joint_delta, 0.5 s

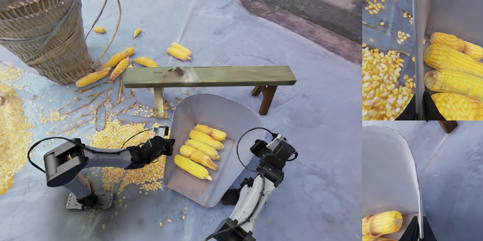R joints -40 23 26 -38 -29 16, 206 -416 168, 86 -9 -50, -37 -78 -50, 4. L joints -64 93 44 17 -20 -44, 242 -21 115, 66 -57 -49, -36 -81 46, 4. Camera -198 -28 944, 56 -4 -83, -3 -100 3

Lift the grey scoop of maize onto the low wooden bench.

R756640846418737620496 L545345662249494536496
